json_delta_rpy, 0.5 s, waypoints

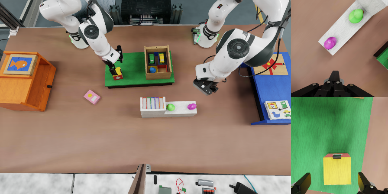R 358 -187 176, -2 10 -99, 97 22 1, 89. L 548 332 293, 0 0 -100, -70 -71 0, 0. Camera 853 32 1049, -32 -1 -95, 0 100 -1

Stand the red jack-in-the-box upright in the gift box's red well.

{"right": {"position": {"x": 3.6, "y": 2.5, "z": -27.9}, "rotation": {"roll": -0.1, "pitch": 0.2, "yaw": 0.2}}, "left": {"position": {"x": 0.0, "y": -0.1, "z": 0.3}}}
